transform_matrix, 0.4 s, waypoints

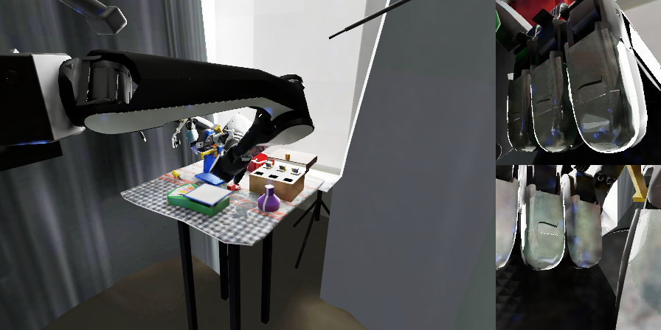R 471 36 169, 0 97 24, -87 12 -48, 10, tips 52 91 63, 57 58 69, 21 78 1, 33 77 -15, 45 76 -30. L 513 151 71, -26 -79 -56, 96 -18 -21, 13, tips 28 -99 67, 31 -62 74, 12 -85 1, 27 -83 -11, 43 -81 -24. Camera -200 -564 416, 75 55 -37, 59 -81 0
right matrix: 0.490 -0.871 0.001 0.471 0.207 0.118 0.971 0.036 -0.846 -0.476 0.238 0.169; gripper: 0.010; thumb: 0.052 0.091 0.063; index: 0.057 0.058 0.069; middle: 0.021 0.078 0.001; ring: 0.033 0.077 -0.015; little: 0.045 0.076 -0.030
left matrix: -0.064 0.963 -0.263 0.513 0.593 -0.176 -0.786 0.151 -0.802 -0.207 -0.560 0.071; gripper: 0.013; thumb: 0.028 -0.099 0.067; index: 0.031 -0.062 0.074; middle: 0.012 -0.085 0.001; ring: 0.027 -0.083 -0.011; little: 0.043 -0.081 -0.024

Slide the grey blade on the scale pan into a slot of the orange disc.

right matrix: 0.484 -0.875 -0.003 0.472 0.213 0.114 0.970 0.049 -0.849 -0.470 0.241 0.169; gripper: 0.000
left matrix: -0.064 0.963 -0.262 0.513 0.593 -0.175 -0.786 0.151 -0.802 -0.206 -0.560 0.071; gripper: 0.000
